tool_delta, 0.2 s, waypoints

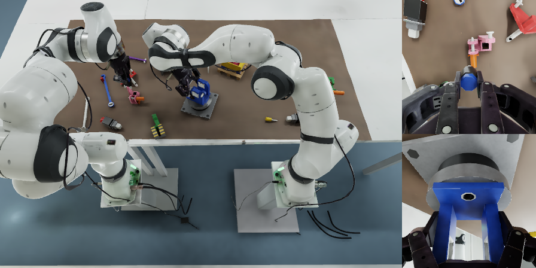R -35 894 634, 51 82 -27, 48 -1 88, 75. L -333 801 629, 1 100 -2, 14 2 99, 24. Camera 982, -2 91 42, 100 2 0

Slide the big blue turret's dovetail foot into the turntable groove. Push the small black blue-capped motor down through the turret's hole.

R501502499516501519460 L500501500500501501476
